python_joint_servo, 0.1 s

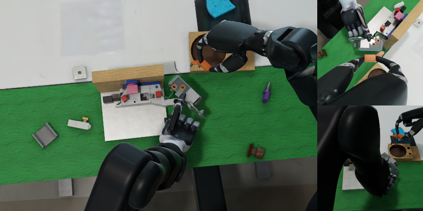R joints -78 -40 52 34 16 -7 54, 521 -97 229, -36 37 -86, 72 70 0, 22, tips 7 97 172, 8 138 186, -6 94 121, -25 98 124, -43 98 120. L joints -119 -3 -141 -12 91 -17 -21, 467 -45 101, 96 -29 1, 2 2 -100, 53, tips 4 106 165, 5 181 167, 14 113 108, 34 116 106, 51 119 104. Camera 306 23 1218, 13 -1 -99, -5 -100 0
right.servo_j([-1.357, -0.699, 0.911, 0.593, 0.285, -0.130, 0.944])
right.gripper.move(0.022)
right.move_thumb(0.007, 0.097, 0.172)
right.move_index(0.008, 0.138, 0.186)
right.move_middle(-0.006, 0.094, 0.121)
right.move_ring(-0.025, 0.098, 0.124)
right.move_little(-0.043, 0.098, 0.120)
left.servo_j([-2.068, -0.055, -2.468, -0.204, 1.594, -0.295, -0.366])
left.gripper.move(0.053)
left.move_thumb(0.004, 0.106, 0.165)
left.move_index(0.005, 0.181, 0.167)
left.move_middle(0.014, 0.113, 0.108)
left.move_ring(0.034, 0.116, 0.106)
left.move_little(0.051, 0.119, 0.104)

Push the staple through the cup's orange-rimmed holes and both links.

right.servo_j([-1.333, -0.705, 0.908, 0.492, 0.300, -0.051, 0.913])
right.gripper.move(0.000)
right.move_thumb(0.007, 0.096, 0.172)
left.servo_j([-2.069, -0.055, -2.468, -0.204, 1.594, -0.295, -0.365])
left.gripper.move(0.006)
left.move_index(0.005, 0.180, 0.167)
